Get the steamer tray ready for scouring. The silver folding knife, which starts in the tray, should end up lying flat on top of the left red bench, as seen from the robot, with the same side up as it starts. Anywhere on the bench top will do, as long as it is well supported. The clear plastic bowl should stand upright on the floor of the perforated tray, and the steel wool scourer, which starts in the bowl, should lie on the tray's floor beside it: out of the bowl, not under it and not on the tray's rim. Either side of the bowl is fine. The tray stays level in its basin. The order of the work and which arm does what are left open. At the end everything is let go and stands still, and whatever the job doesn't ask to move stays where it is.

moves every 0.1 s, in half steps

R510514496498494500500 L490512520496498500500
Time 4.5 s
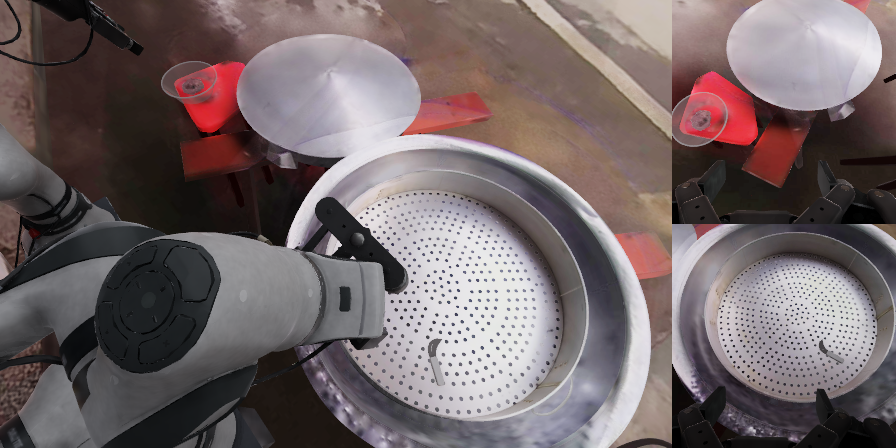C561 R512624286534589531565501424089e391572198 L394621425537587531567498426089e296572310

R520528492498488500500 L482526538492498500500
R530542488496482502500 L471540560488496500500
R540550486494476500500 L467550576486496500500
R544554488494474500500 L465554586484496502500
R536540494494480500500 L475538570488496504500
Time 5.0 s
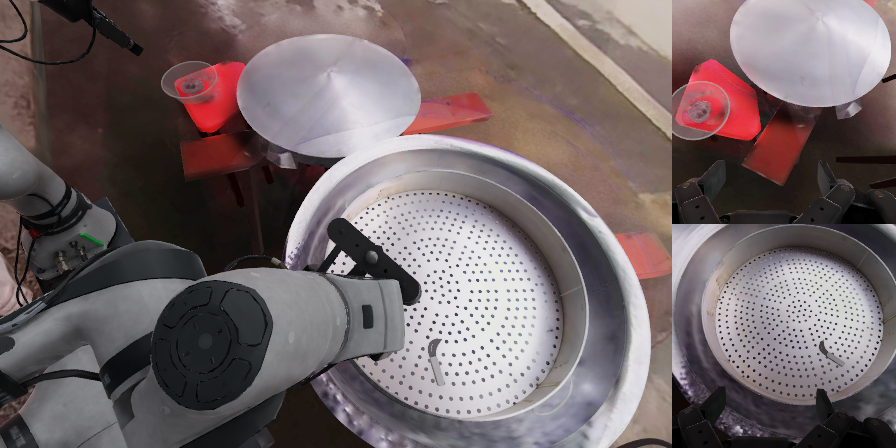C561 R516631283531589533572501430089e394569198 L389628433538589525569491428089e299566315

R538542494494478500500 L475534576488496504500
R540544494494476500500 L475534580490496504500
R546550491494474500500 L467540590488496504500
R540542492494478500500 L473534578490498504500
R544544492494476500491 L471538580488498504490
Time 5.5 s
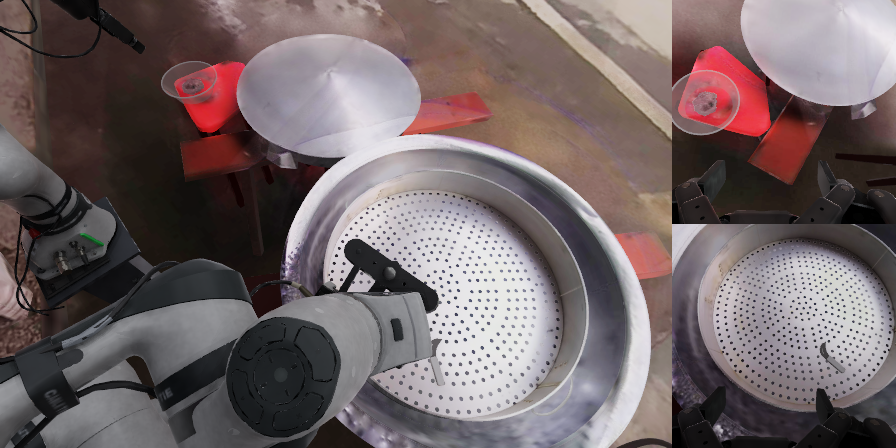C561 R520639281525590534580500440088e402564198 L383636444537591519571486431088e305557326

R546546491492476500491 L473538582488498504490
R552548489492472500493 L473542588486498502492
R548538489492478500500 L483534576488498500500
R550540489492476500493 L485536578486498500492
R554544489492476498493 L485538582486498500492
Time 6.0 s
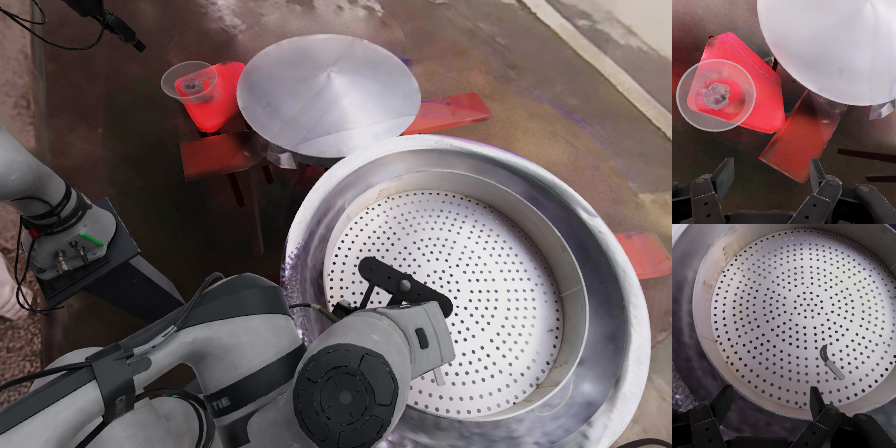C561 R526647280520591535587500450076e412559200 L376643455535593513573481435073e311550339

R556550487492474498494 L481542588484496498495
R550542487492478498500 L485536576488498500500
R552544487490476498493 L483538578486498500493
R554544485490476498493 L483538582486498500493
R558550485490474498493 L477542586484498500494
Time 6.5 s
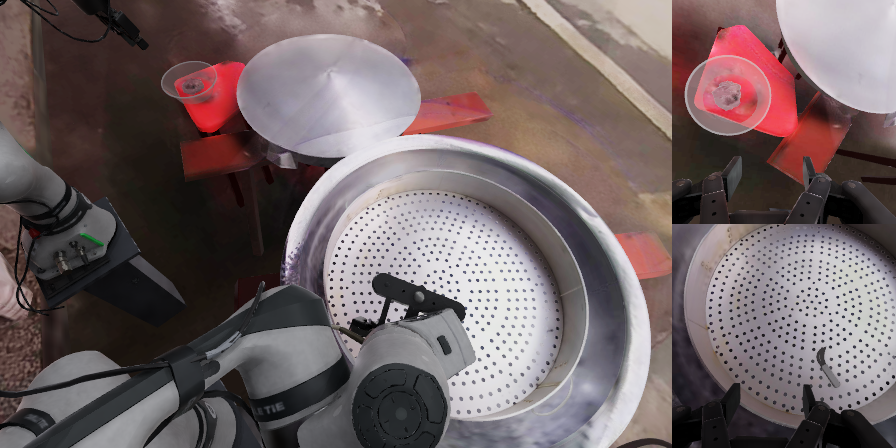C561 R531656277515592535593500462066e423554202 L371651467536593507575475439063e320546355

R550542487492478498500 L481536572486498502500
R552544487492476498493 L479538574484498502492
R554546487492476500493 L481540578484498502492
R556550485492474500495 L475544584482498502492
R550542489494480500500 L479536574486500502500
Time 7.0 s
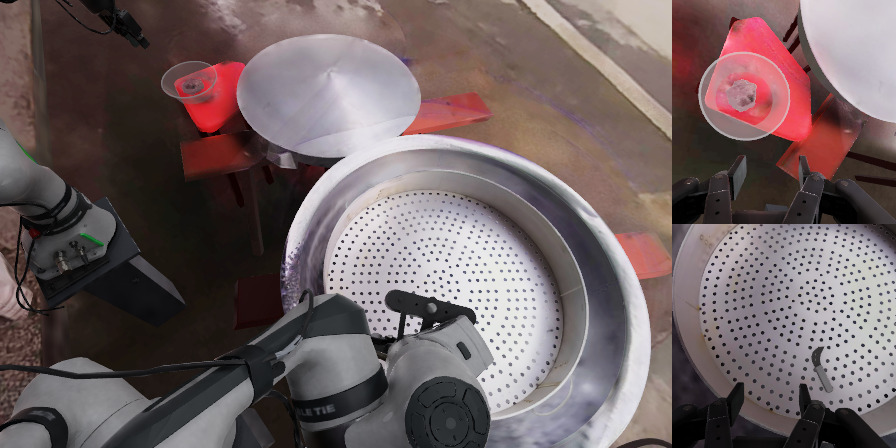C561 R537664275509594534597499476059e435551206 L365659479537593500577469444055e333546371

R552544489494478498493 L477540578486500504492
R554546489494476498493 L477542580484500502492
R556550487494474500494 L471546586482500502495
R552542487492480498500 L473540576486500502500
R554542485492480498494 L473544578486500502493
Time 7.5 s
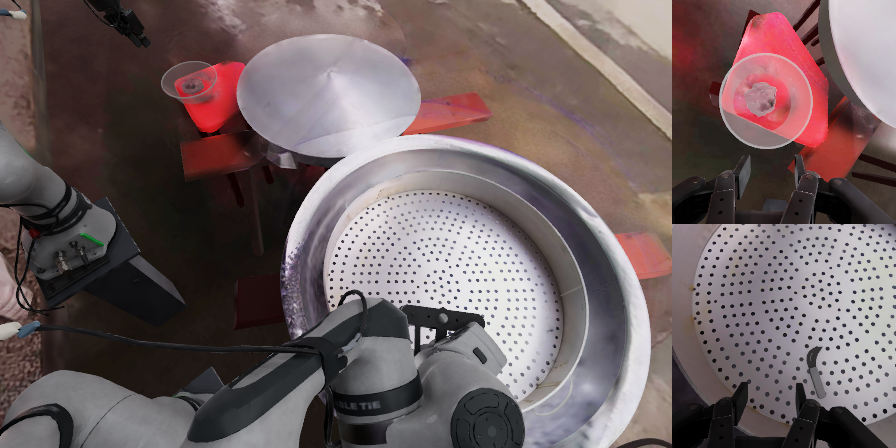C561 R543673273504594533599500488051e447549212 L360666490536593493579465449047e348552388

R554544485492478498494e571492567 L475546580484500502493
R558550483492474498495e577496575 L473548586482498500494
R552538485492480496500 L479540574486500500500
R554536485492480496500 L481550574486500498500
R554538485492478496500 L485556574486500498500
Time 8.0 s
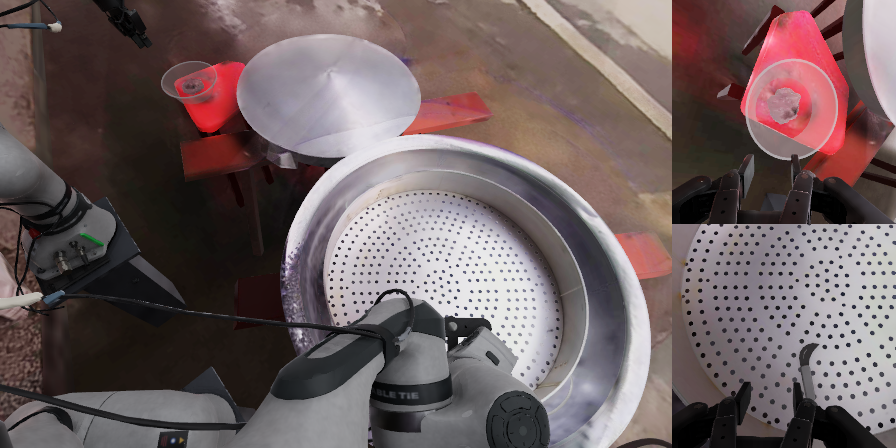C561 R549682270499595530600501501046e459549220 L354674502535592486580462454040e355563404

R554540483492478496500 L485558574484500498500
R548532487494480496500 L487550566486500498500
R544528488496484496500 L497550550490500498500
R538528492500486498500 L510548536494500496500
R536528496502488498500 L518540526
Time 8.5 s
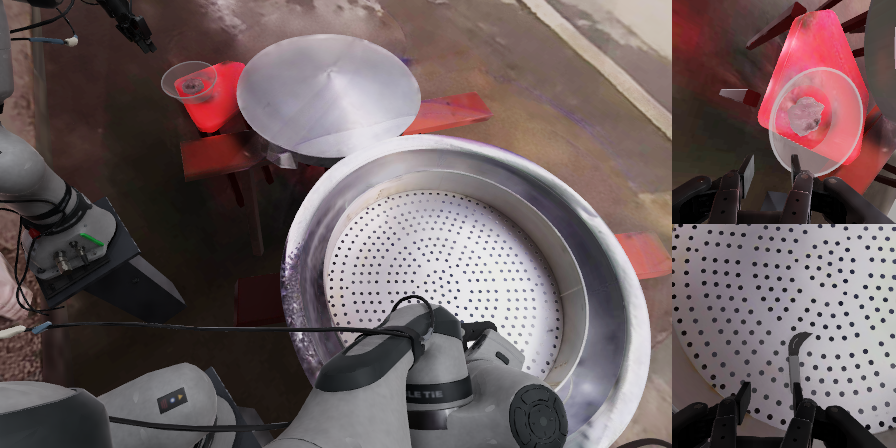C561 R555688267497597525599500511046e467552222 L352685510535592481581460457040e356575417

R532526500504490500500 L520532518
R530522502504492500500 L516524516
R528520504504494500500 L514518516
R524516504504494500500 L512516516
R524516504 L510516516
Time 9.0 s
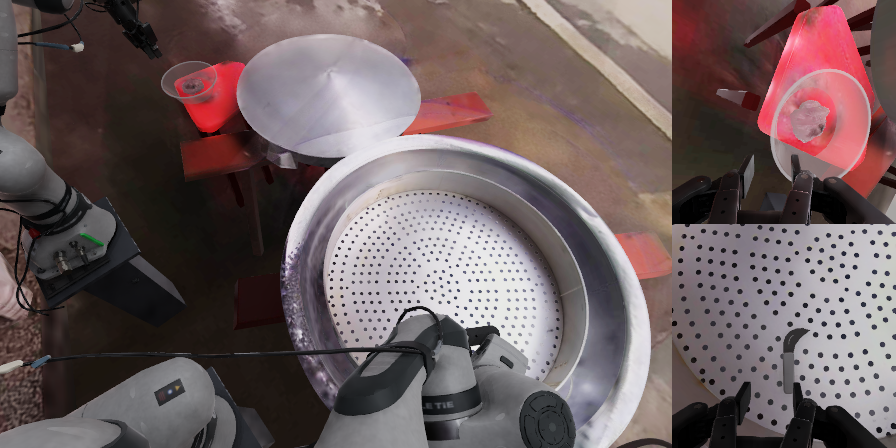C561 R558692266496597525599500515046e472555218 L353690510536591479581459458040e356578419

R522514504 L510516516
R524514502502496500500 L510516518
R520510502 L510512518
R518508504 L510508518
R516506504 L508502518
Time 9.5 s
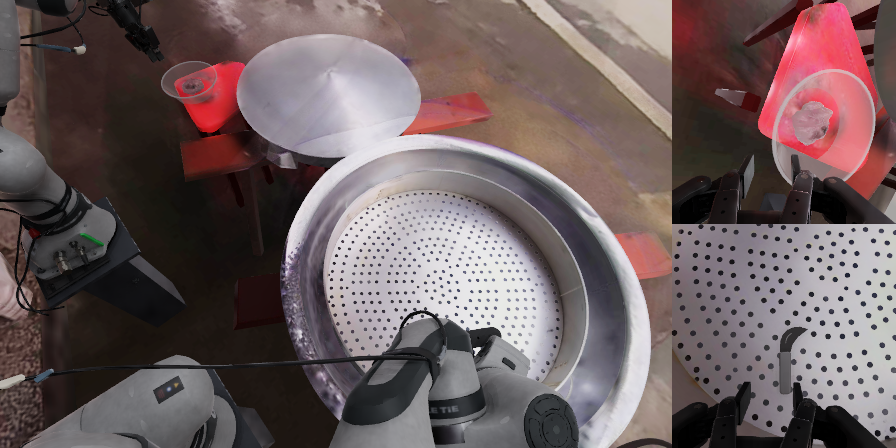C561 R559694266495596526599500516046e474557217 L354693510536591478581458458040e356580420

R514504504 L508500516
R514504504 L508498516
R514502502 L506500512
R510502502 L502500508
R506502502 L502502504
